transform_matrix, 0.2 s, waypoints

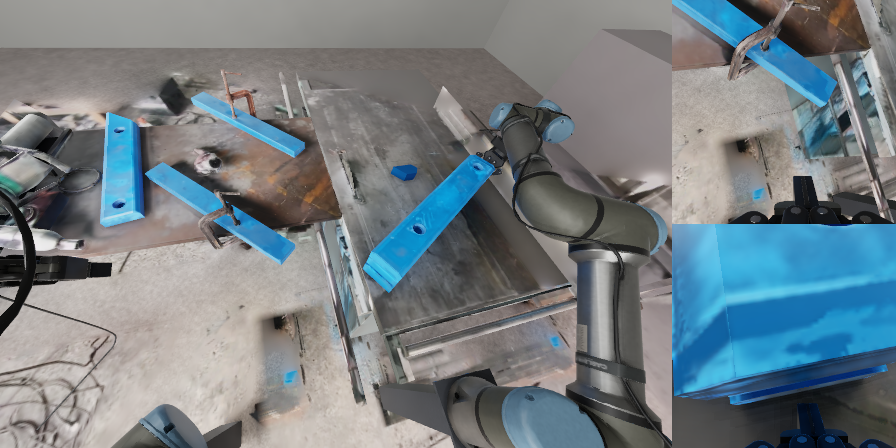R 717 -752 37, -12 45 -88, 91 40 8, 1. L 340 295 340, 31 -40 -86, -21 -91 35, 0. Camera 149 9 705, 52 -18 -84, -19 -98 9
right matrix: -0.389 0.913 -0.123 0.717 0.796 0.400 0.454 -0.752 0.464 0.078 -0.882 0.037; gripper: 0.001
left matrix: 0.928 -0.206 0.311 0.340 -0.069 -0.914 -0.400 0.295 0.367 0.350 -0.862 0.340; gripper: 0.000

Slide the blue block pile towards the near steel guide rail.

right matrix: -0.388 0.913 -0.125 0.715 0.795 0.400 0.456 -0.750 0.466 0.078 -0.881 0.034; gripper: 0.000
left matrix: 0.928 -0.224 0.297 0.337 -0.079 -0.899 -0.431 0.283 0.363 0.377 -0.852 0.333
